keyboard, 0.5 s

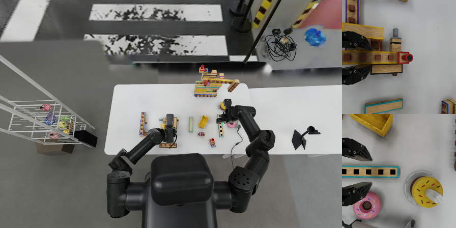R 390 1294 443, 0 99 15, 100 0 1, 50. L -12 1259 377, 2 89 45, 100 -1 -3, 31. Camera 1337, -1 93 37, 100 1 0

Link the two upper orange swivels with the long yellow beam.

L> d1 f3 w2 x31
